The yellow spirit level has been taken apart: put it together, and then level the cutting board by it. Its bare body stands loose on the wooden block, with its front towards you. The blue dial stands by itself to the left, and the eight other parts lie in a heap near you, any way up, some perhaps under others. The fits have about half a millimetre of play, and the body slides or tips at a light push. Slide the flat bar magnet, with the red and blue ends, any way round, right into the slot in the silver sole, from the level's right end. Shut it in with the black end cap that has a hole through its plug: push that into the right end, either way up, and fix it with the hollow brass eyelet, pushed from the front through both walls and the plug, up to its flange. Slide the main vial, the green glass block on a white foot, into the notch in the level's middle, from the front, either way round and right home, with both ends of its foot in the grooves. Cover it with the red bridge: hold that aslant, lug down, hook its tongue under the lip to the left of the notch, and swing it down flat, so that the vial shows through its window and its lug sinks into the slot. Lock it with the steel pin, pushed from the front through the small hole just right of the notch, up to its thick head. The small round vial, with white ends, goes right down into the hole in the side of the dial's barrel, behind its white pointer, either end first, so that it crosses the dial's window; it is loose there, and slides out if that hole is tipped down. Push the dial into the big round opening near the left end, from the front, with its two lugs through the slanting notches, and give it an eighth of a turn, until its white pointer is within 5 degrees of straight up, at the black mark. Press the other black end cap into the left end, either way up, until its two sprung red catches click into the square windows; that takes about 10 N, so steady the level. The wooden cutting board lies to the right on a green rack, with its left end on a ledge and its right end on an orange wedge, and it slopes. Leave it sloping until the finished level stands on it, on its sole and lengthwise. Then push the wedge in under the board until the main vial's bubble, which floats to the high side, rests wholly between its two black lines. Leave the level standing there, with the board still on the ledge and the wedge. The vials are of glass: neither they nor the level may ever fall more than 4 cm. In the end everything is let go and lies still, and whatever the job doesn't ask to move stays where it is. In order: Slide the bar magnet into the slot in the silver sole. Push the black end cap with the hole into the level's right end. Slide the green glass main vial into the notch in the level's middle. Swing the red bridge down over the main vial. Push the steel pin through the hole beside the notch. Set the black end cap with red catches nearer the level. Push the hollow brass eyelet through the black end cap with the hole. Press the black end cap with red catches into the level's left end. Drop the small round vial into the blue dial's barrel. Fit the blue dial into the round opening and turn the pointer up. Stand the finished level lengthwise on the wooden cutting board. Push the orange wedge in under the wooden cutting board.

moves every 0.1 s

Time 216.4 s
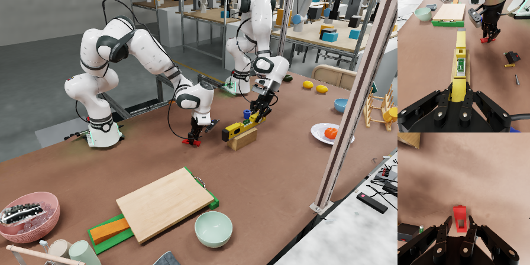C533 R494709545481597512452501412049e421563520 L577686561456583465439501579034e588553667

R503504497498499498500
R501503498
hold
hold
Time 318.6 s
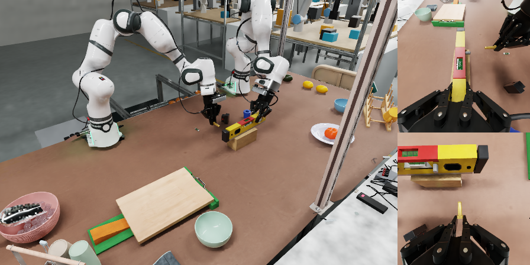C533 R523692564513597481422498437018e417560579 L577687561456583465438501579034e588553667

R510482464
R509484467501497499490
R508486471501497500490
R507488477501497500490
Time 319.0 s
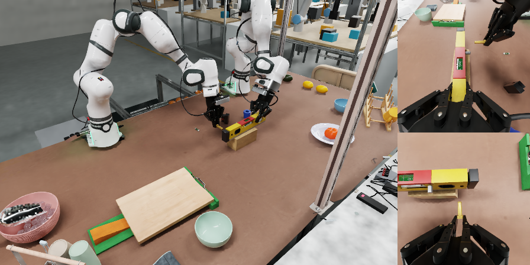C533 R526689552514597480422498437018e419560576 L577687561456583465438501579034e588553667

R505490483501497500490
R503492491501497500490
R503494493501497500490
R503496494501497500490
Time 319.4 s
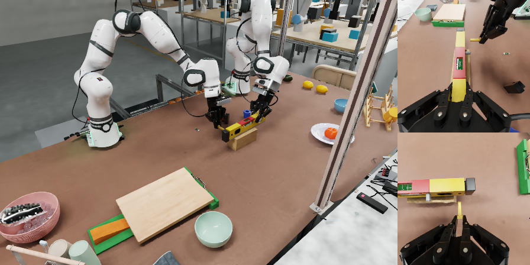C533 R528688548514597479422498438018e420560574 L577687561456583465438501579034e588553667

R504497494501497500490
R505498493501497500490
R505499494501497500490
R506501495501497501490
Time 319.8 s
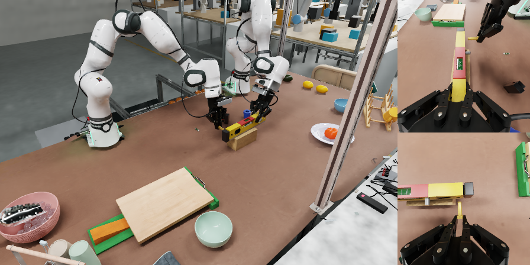C533 R528687546514597479422498438018e420560573 L577687561456583465438501579034e588553667

R506503496501497501490
R506503499501497500490e506502494
R505504501501497500490e505502495
R504503502501497500490
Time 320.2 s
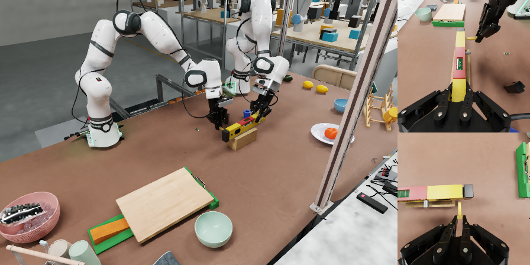C533 R529687544514597480422498438018e421560572 L577687561456583465438501579034e588553667

R504502502501497500490
R504501502500497500490
R503501502500497500490
R502501501
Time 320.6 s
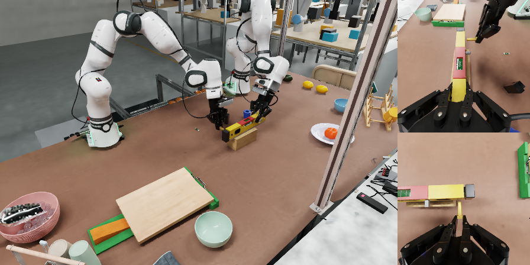C533 R529688545514597480423498437018e421560572 L577687561456583465438501579034e588553667

hold
hold
hold
hold
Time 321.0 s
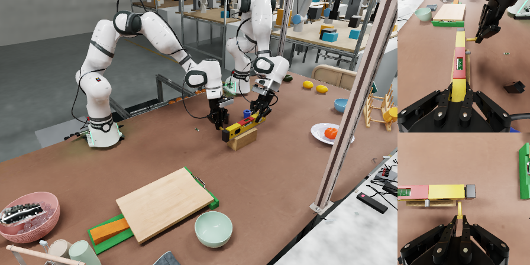C533 R529688545514597480423498436018e422560571 L577687561456583465438501579034e588553667

hold
hold
R497500498502500497490
R492500496503500494490
R480500489508501489490
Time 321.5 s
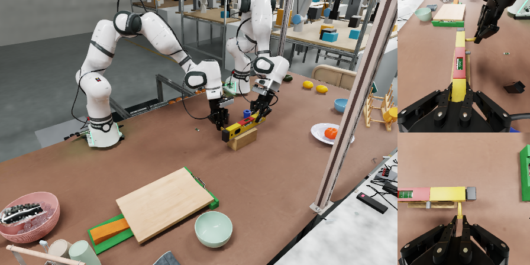C533 R531688544517597480424500435018e422560571 L577687561456583465438501579034e588553667

R465500484512501486490
R455497477517502483490
R450493473519502484490
R457487479515501488490
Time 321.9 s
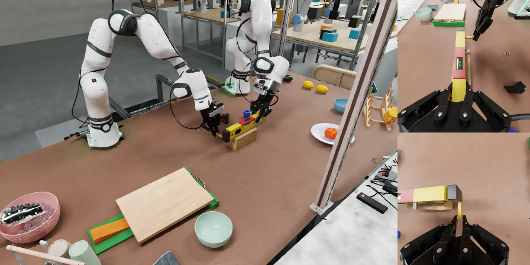C533 R523692536533594492425521437018e419556561 L577687560457583464438501578034e588553667

R472482477511501490490
R486482476509501491490
R501487473507501494490
R512493469504501497490
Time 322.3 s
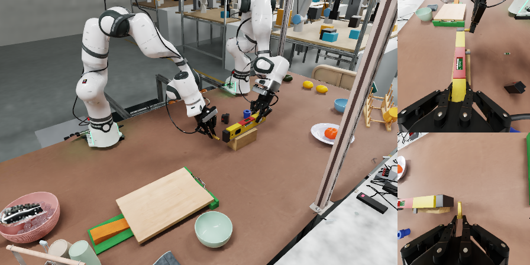C533 R520688527541591499428532439018e416553549 L577687560457583464438501578034e588553667

R514495476503501498490
R519499484503501499490
R523503489503501500490
R522505497503501501490
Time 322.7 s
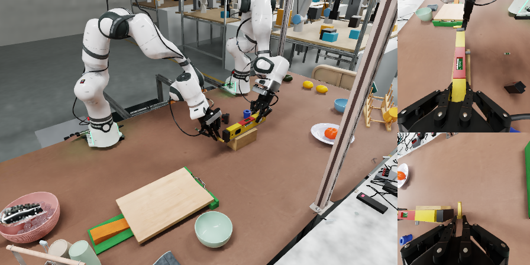C533 R525686520543590499428533439018e417553546 L577687560457583464438501578034e588553667

R520506502
R515505505
R511504508
R508503510
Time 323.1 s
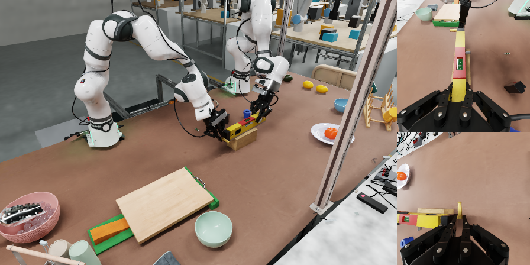C533 R531687520543590500429534439018e421556546 L577687560457583464438501578034e588553667

R506502511
R504502510
R503502508
R501502506
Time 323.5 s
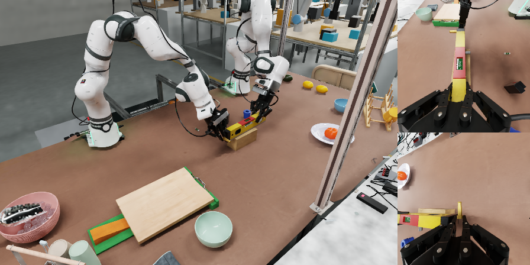C533 R533687521543590500429534439018e422557547 L577687560457583464438501578034e588553667

R499501505
R493501502
R487501498
R477501501501502502490
R468501504501501503490
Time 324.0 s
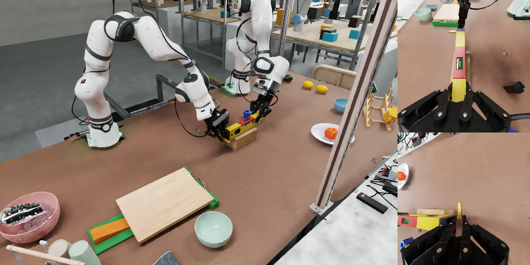C533 R531688520542591500428533439018e422557547 L577687561456583465438501579034e588553667

R459499517499501504490
R454495527498501504490
R460492528498502503490
R462491535498502504490
